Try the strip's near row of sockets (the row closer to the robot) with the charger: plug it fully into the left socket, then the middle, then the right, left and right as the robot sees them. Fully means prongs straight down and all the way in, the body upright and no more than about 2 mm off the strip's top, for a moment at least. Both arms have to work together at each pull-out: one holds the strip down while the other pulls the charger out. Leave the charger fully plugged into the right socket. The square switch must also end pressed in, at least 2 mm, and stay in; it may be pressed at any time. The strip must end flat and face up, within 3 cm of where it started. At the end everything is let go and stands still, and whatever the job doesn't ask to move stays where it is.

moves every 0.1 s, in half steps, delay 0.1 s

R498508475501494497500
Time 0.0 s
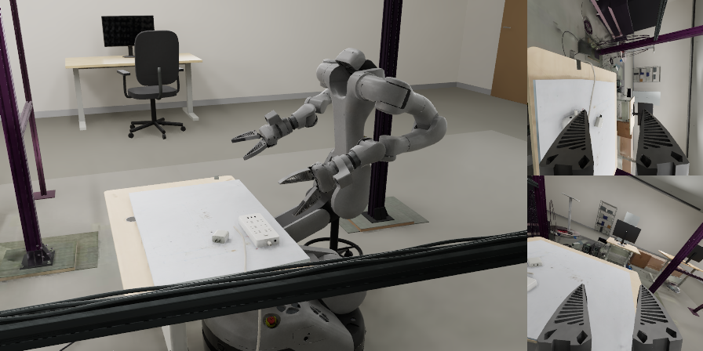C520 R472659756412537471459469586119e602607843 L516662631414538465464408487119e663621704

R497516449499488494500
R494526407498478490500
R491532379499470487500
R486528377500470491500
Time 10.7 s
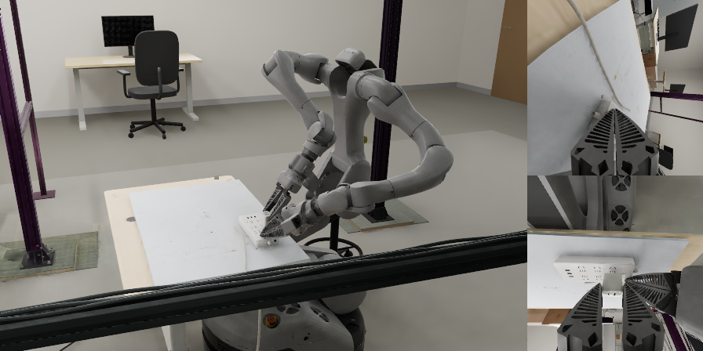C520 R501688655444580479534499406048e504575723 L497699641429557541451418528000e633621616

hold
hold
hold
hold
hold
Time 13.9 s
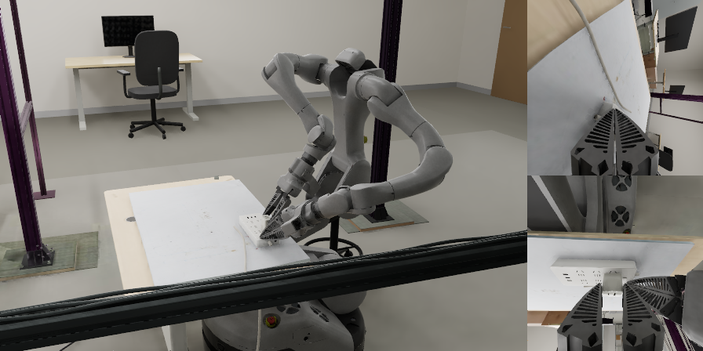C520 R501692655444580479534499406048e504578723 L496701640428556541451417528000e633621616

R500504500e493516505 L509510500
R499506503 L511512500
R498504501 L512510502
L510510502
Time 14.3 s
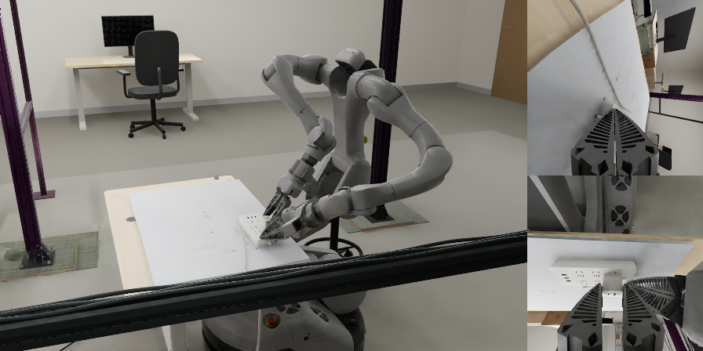C520 R501693655444580479534499406048e504580723 L496701640427555541452417527000e633621616

L510510502
R500500500 L500500500500500500500
hold
hold
hold
hold
hold
R500502500
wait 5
L504504498499502498500
L506508498497502497500
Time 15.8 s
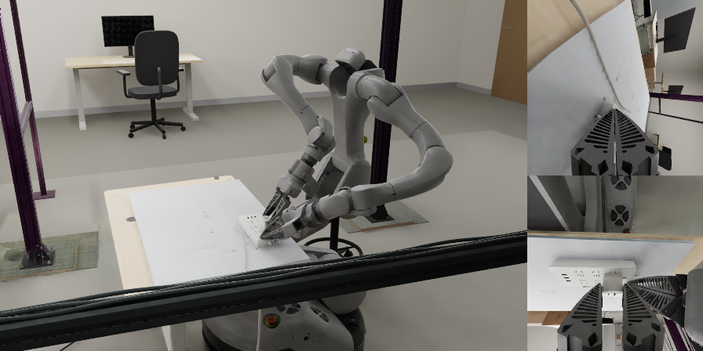C520 R501693655444580479534499406048e504580723 L496701640428555541452417527000e633622617

L504506498
L504506498
L504506498
L504506498
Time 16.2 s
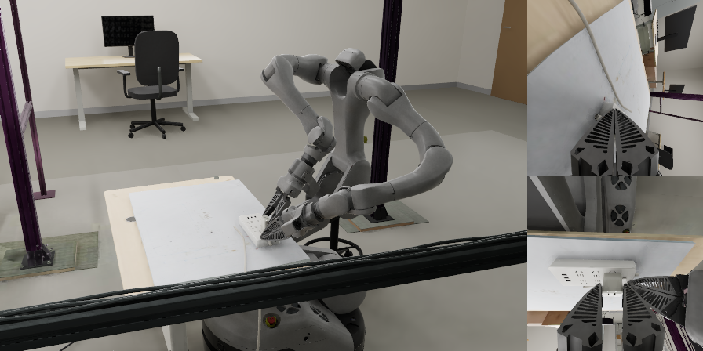C520 R501692655444580479534499406048e504579723 L497701640428556541452417529000e633621616

L502506499
L502506499
L504506498
L504506498
R503494503 L502506499
R502486504 L502506499
R501476502 L502506499
R499470503 L504506498
R498470505 L504506498
R498472505 L502506499
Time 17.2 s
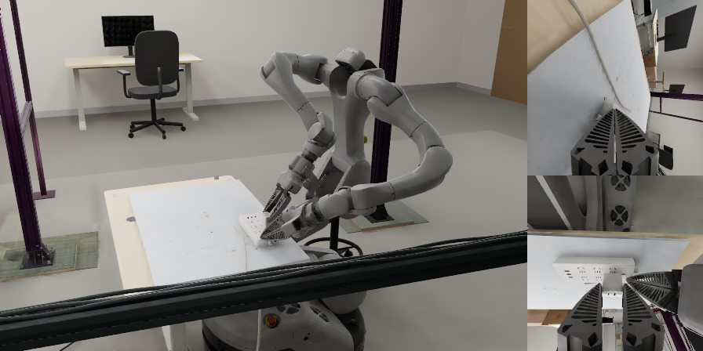C520 R501688655444580479534499406048e503577724 L497701640428556541452417529000e633621616

R492480521 L502506499
R486488539 L502506499
R480496545 L502506499
R477502543 L502506499
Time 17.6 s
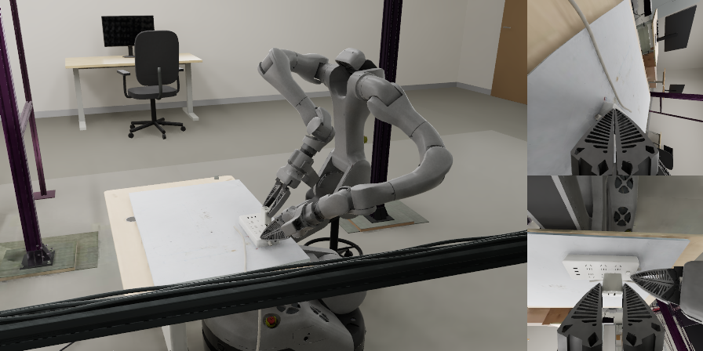C520 R500686660445581479534499406048e501573727 L497701640428556541452417529000e633621616

R483504527e493486509 L502506499
R490506513e501490502 L502506499
R494502507 L502506499
R498502505 L502506499
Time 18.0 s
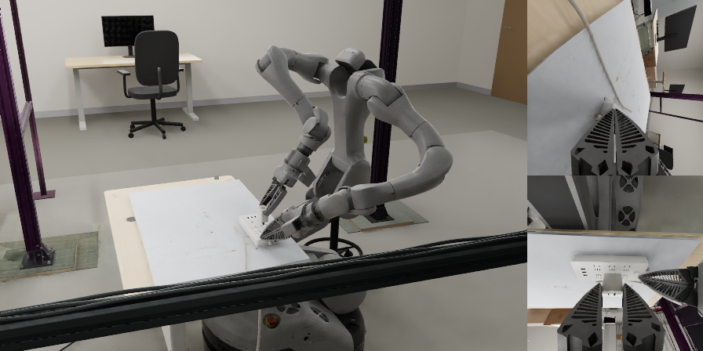C520 R498687665445581479534499406048e499571729 L497701640428556541452417529000e633621616

R497500503 L502506499
R497500503 L502506499
R497500503 L502506499
R497500503 L502506499
L502506499
L502506499
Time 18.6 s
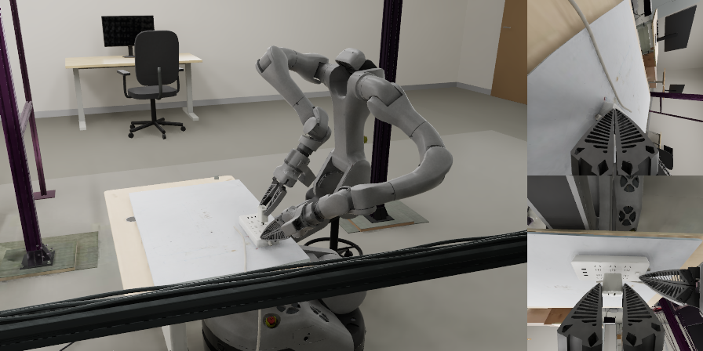C520 R497687665444580479534499406048e499571729 L497701640428556541452417529000e633621616

L502506499
R498504501 L502506499
R498508501 L502506499
R499508498 L502506499
R501506497 L502506499
R501504497 L502506499
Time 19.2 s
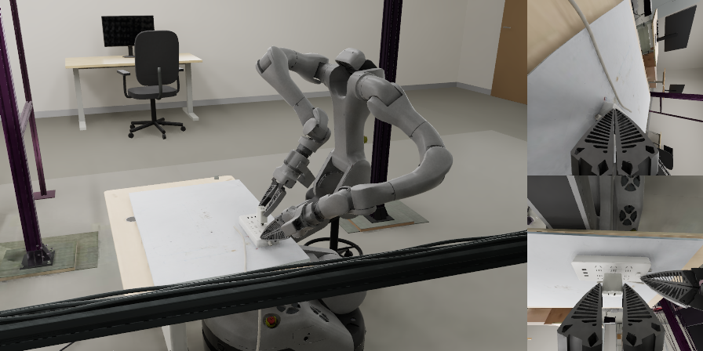C520 R497688666444580479534499406048e499572729 L497701640428556541452417529000e633621616

L502506499
L502506499
L502506499
R501502497 L502506499
R501504497 L502506499
R502506499 L502506499
R502506499 L502506499
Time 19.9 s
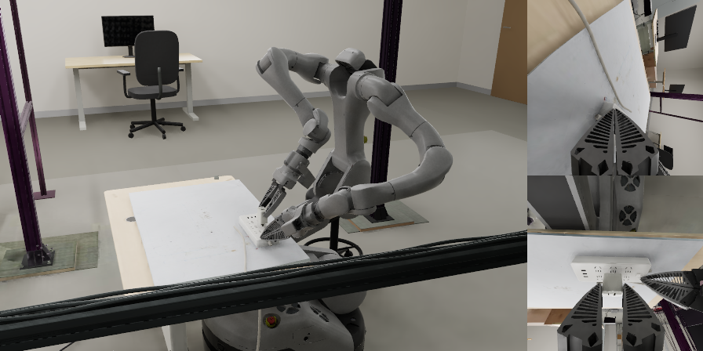C520 R497688665444580479533499406048e499572728 L497701640428556541452417529000e633621616

R502506499 L502506499
L502506499
L502506499
L502506499
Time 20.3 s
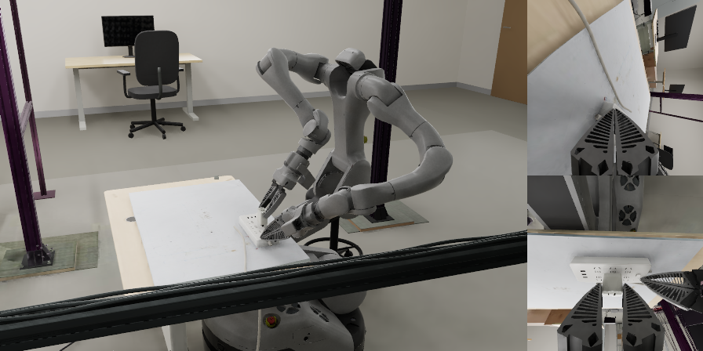C520 R497689665444580479534499406048e499573728 L497701640428556541452417529000e633621616

L502506499
L502506499
L502506499
R500504500 L502506499
R500508500 L502506499
R500510500 L502506499
R500508500 L502506499
R500508500 L502506499
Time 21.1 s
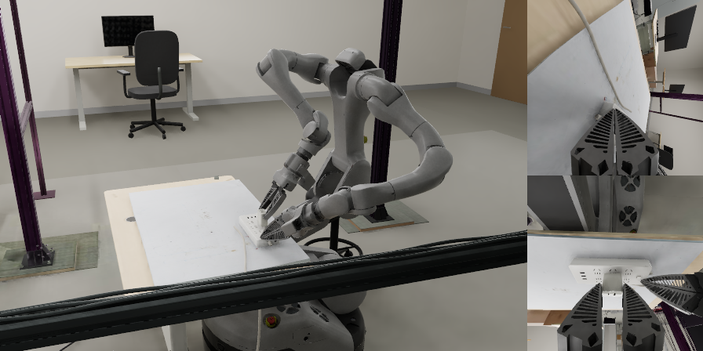C520 R497691665444580479534499406048e499574728 L497701640428556541452417529000e633621616

R500508500 L502506499
R500506500 L502506499
R500504500 L502506499
R500504500 L502506499
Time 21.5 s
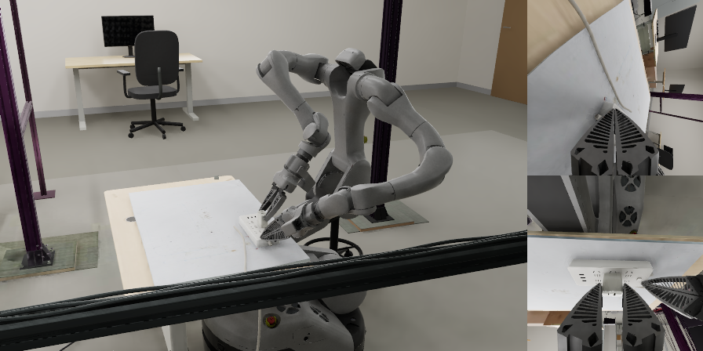C520 R497692665444580479534499406048e500575728 L497701640428556541452417529000e633621616

L502506499
L502506499
L502506499
L502506499
L502506499
L502506499
L502506499
L502506499
R500492500 L502506499
R500486500 L502506499
R500474500 L502506499
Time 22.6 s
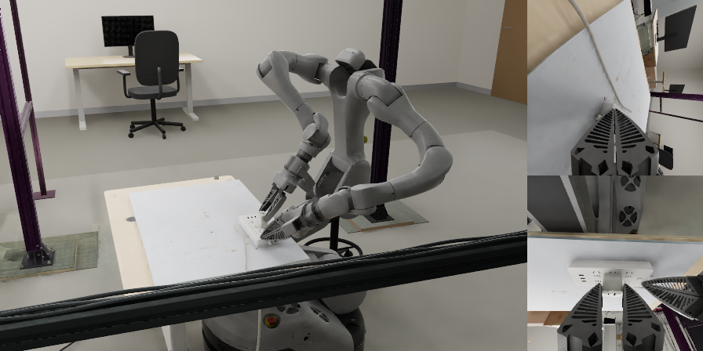C520 R497692665444580479534499406048e500575728 L497701640428556541452417529000e633621616

R500468500 L502506499
R497468503 L502506499
R498472505 L502506499
R492480523 L502506499
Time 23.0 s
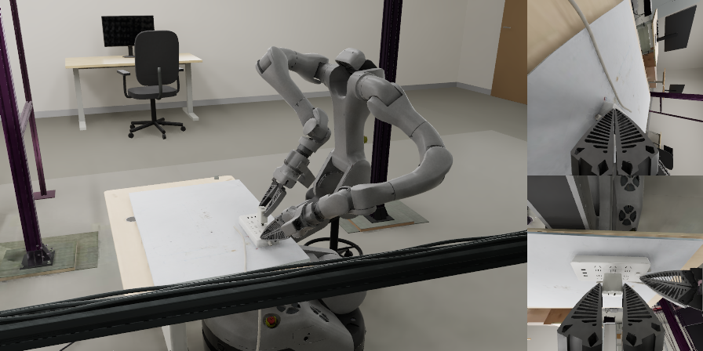C520 R497687665444580479534499406048e499571729 L497701640428556541452417529000e633621616

R488488538 L502506499
R481494543 L502506499
R481500541 L502506499
R485502526 L502506499
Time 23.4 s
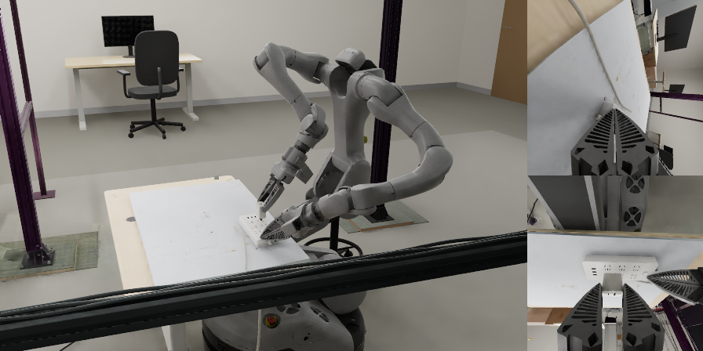C520 R495686673444581480534500406048e496569732 L497701640428556541452417529000e633621616

R492504512 L502506499
R494502502 L502506499
L502506499
L502506499
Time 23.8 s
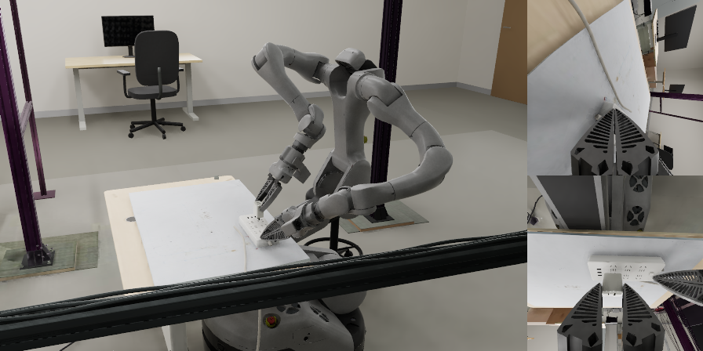C520 R494687675444580480534500406048e495569734 L497701640428556541452417529000e633621616

L502506499
L502506499
L502506499
L502506499
L502506499
R502502499 L502506499
R502506499 L502506499
R500508500 L502506499
R499504498 L502506499
L502506499
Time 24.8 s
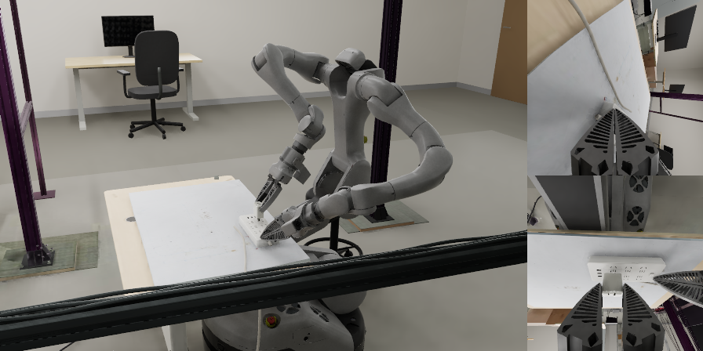C520 R494688675444580479534499406048e495569734 L497701640428556541452417529000e633621616

R501502497 L502506499
L502506499
L502506499
R500502500 L502506499
R500506500 L502506499
R500508500 L502506499
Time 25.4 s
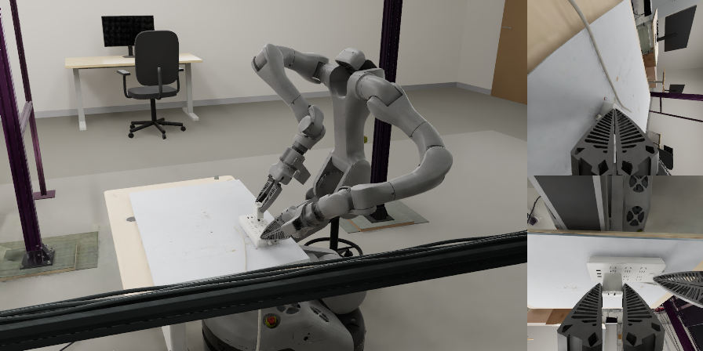C520 R494688675444580479534499406048e495570734 L497701640428556541452417529000e633621616

R500504500 L502506499
L502506499
L502506499
L502506499
L502506499
L502506499
L502506499
L502506499
R500506500 L502506499
R500510500 L502506499
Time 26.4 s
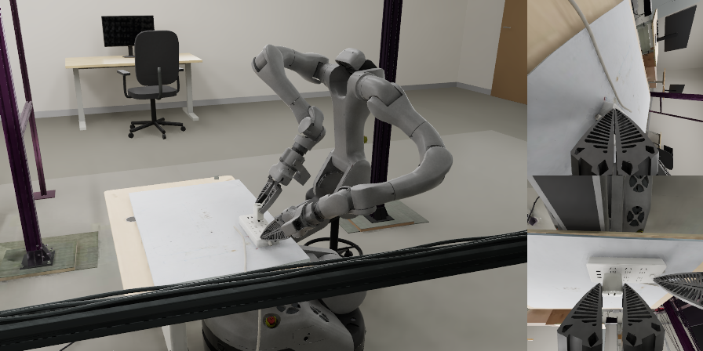C520 R494689675444580479534499406048e495570734 L497701640428556541452417529000e633621616

R500512500 L502506499
R500510500 L502506499
R502510499 L502506499
R503510501 L502506499
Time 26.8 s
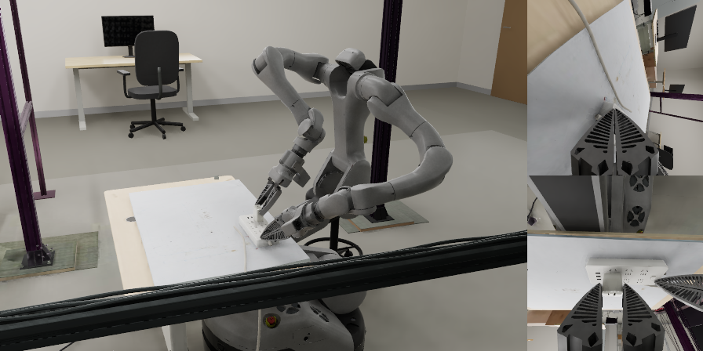C520 R494691675444580479534499406048e495572733 L497701640428556541452417529000e633621616

R503508501 L502506499
R500506500 L502506499
R500504500 L502506499
L502506499
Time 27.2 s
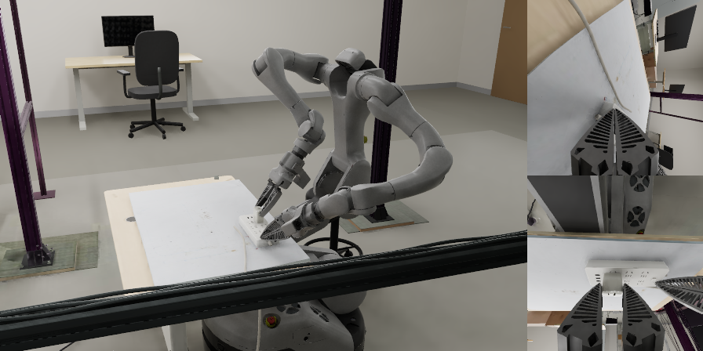C520 R494692675444580479534499406048e495573733 L497701640428556541452417529000e633621616

Re495510504 L502506499
Re495508504 L502506499
L502506499
L502506499
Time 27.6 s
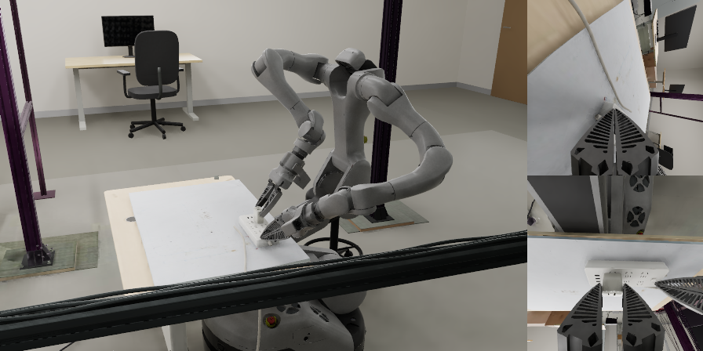C520 R494692675444580479534499406048e495574733 L497701640428556541452417529000e633621616

L502506499
L502506499
L502506499
R498500501500500500531 L502496504
R498500501500500500531 L500486511
R499500503502500499529 L500486509
